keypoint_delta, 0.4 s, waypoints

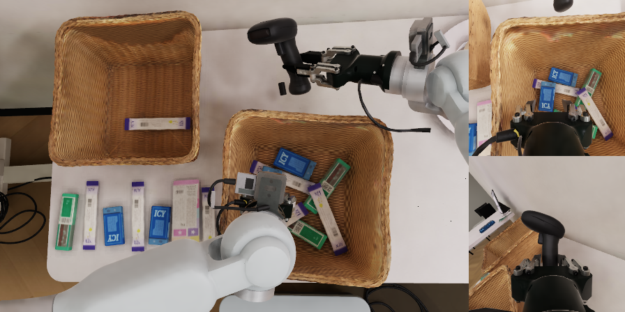R 35 725 288, -87 40 29, 48 52 71, 35. L -15 799 47, 3 95 30, 99 2 -15, 59. Camera 905, -10 98 15, 99 10 0

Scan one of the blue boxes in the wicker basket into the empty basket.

R500500500517518525483482475 L498560502491503492503497506
